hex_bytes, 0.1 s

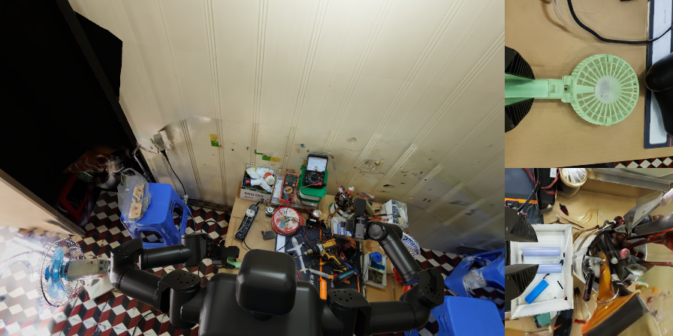R 508 1294 507, 6 91 40, 99 0 -15, 24. L -61 1400 342, 47 88 -5, -11 0 -99, 20. Camera 1435, 2 84 55, 100 -3 0

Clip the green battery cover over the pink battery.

800800800800800800BD08008008008008008008F2
